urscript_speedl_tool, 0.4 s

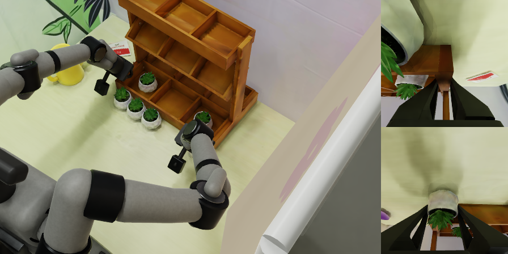R 29 1238 709, 20 95 25, -80 2 59, 58. L -216 1232 1003, 29 89 36, -78 0 62, 22. Camera 1275, 0 84 54, 100 0 0

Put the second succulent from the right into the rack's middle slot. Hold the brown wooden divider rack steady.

speedl(in_tool([-0.012, 0.001, -0.060, -0.02, -0.01, 0.00]), a=5) # right
rq_move(130) # right
speedl(in_tool([0.000, 0.000, 0.000, 0.00, -0.01, -0.01]), a=5) # left
rq_move(234) # left
